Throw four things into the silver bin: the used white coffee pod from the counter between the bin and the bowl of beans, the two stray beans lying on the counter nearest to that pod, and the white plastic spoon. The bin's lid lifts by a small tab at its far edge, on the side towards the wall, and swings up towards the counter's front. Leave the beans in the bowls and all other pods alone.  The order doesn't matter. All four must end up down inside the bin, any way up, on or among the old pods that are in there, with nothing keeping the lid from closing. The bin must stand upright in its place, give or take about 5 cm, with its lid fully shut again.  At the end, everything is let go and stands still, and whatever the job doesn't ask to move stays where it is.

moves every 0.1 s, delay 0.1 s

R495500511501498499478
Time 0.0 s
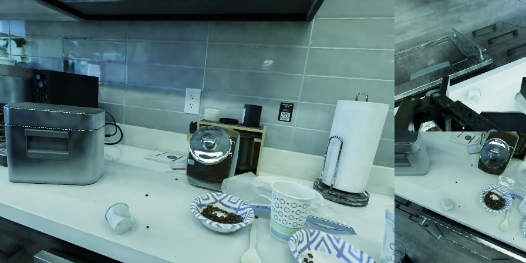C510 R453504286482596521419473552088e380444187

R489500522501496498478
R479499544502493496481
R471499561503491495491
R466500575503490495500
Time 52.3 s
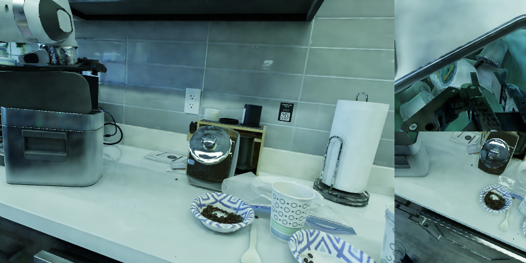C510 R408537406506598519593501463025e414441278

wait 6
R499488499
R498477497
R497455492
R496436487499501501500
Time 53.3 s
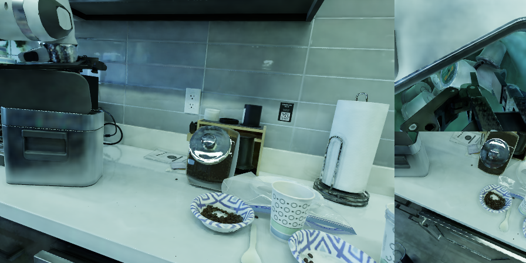C510 R408533406507598520593501463025e414440276

R515435486498512505500
R535441489498522510500
R558464495498533514500
R572486502499540517500
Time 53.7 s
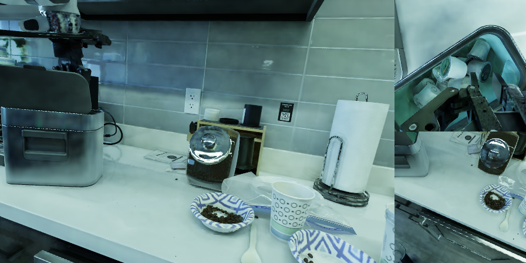C510 R417513404506598520584506447025e414437271

R575502503499543518500
R572509503499545518500
R566512497499545518500
R562513492499545517500
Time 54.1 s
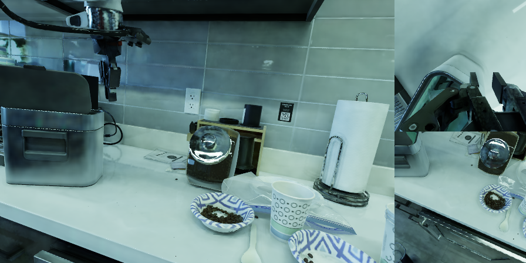C510 R442514402500598520550518415025e419437271

R559515481500546515500
R558516472500547513500
R556520463500547511500
R554521455500547510500
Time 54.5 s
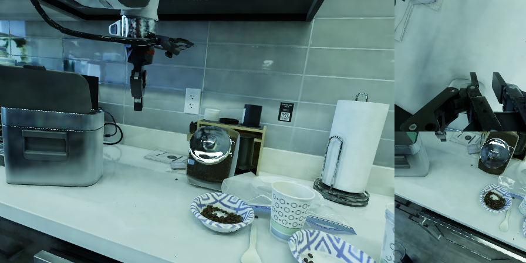C510 R463519395498598521502521402025e424437269

R553520450500547509500
R553519447501548509500
R553518446501548509500
R553519446501548509500
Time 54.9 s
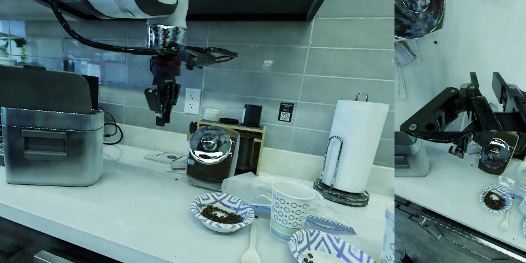C510 R483525380501598520454519413025e426436265

R553519447501548509500
R553520449501548509500
R553520451501547508500
R553520452501547508500
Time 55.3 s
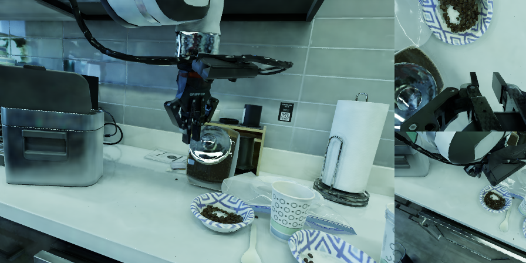C510 R502531364504598519417514446025e428435261

R554521453501547508500
R555522455501548509500
R553533463501545509500
R551543470501543508500
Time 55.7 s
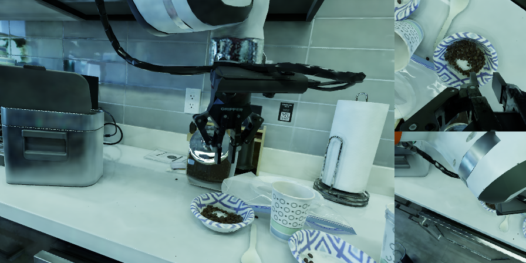C510 R519536347506598517401507492025e432436260

R541552484500534507500
R533558496500527505500
R524554507501520504500
R519549512501515503500
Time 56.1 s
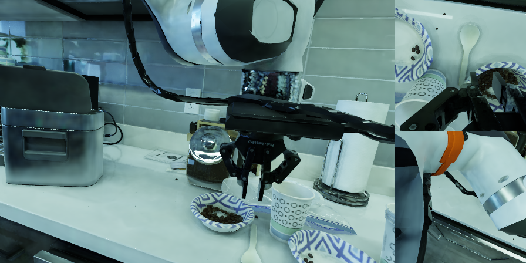C510 R530551340506599514403502523025e438440263

R515538512501510503500
R513529511501508502500
R510518509501505502500
R507510508501503501500
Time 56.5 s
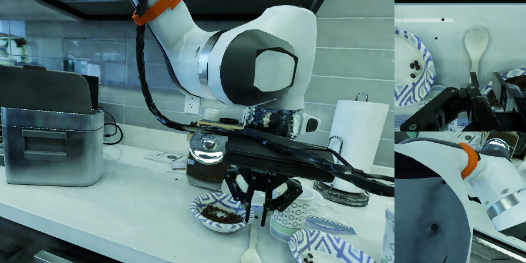C510 R533561341506599514405501532025e443445268

R505505508
R504503507
R503503507
R502504506
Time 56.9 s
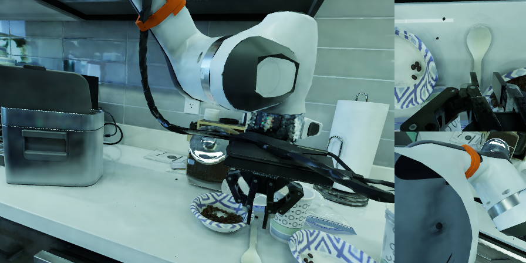C510 R533561342506599514406501533025e444446269

R502504505
R501504504
R501502503
hold
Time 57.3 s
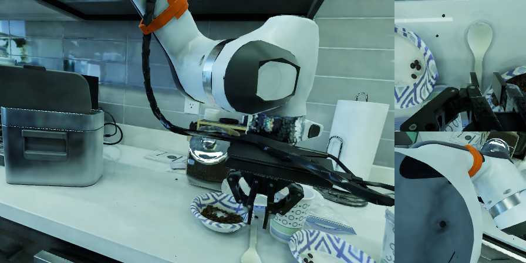C510 R534562343506599514406500534025e444447269

hold
R498499500
R497499499
R497499499
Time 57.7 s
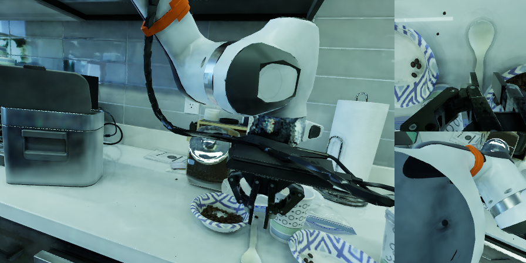C510 R534562343505599514406500534025e445447270

R498499499
R498499498
R498499498
R498499498
R498499498
R499499498
R499499499
R499499499
R499509499500499500500
R499520499500498500500
R499531498500497500500
R501539499500496500500
R504537500501497499500
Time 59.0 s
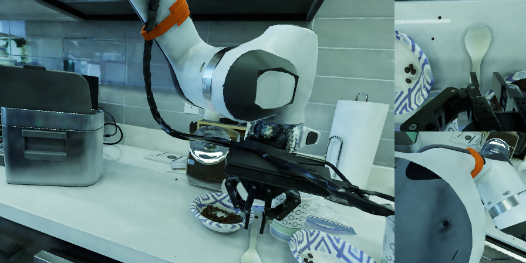C510 R532567342503599514405498532025e446448271

R505532502501498498500
R506522503501499497500
R506515504501499497500
R505509504502499497500
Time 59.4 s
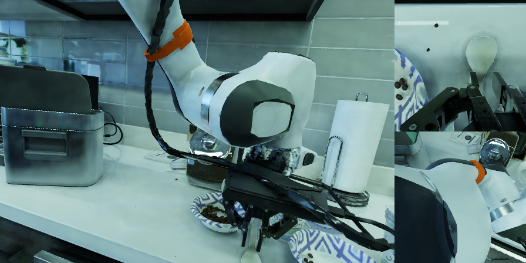C510 R532574342502599513405498531025e448451272

R505507504502499497500
R505507503501499497500
R505508502
R505508502
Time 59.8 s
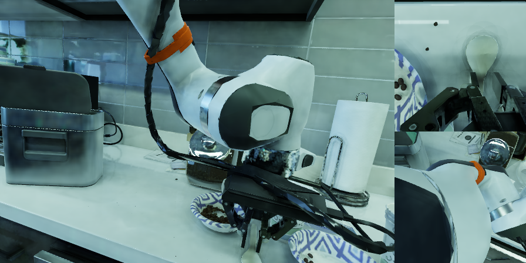C510 R532575342503599514405498531025e448451272

R505507502
R505507502
R505507502
R504507502
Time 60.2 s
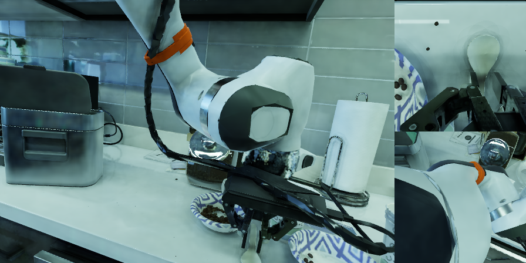C510 R533575342504599514405499531025e448452273

R502505501
R501502501
R500500500
hold
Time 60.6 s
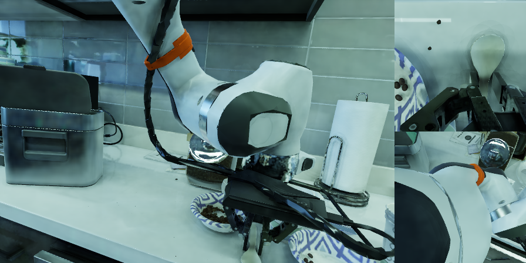C510 R534576343505599514405500530025e449452273

hold
hold
R499500499500500500475
R499501499500500500475
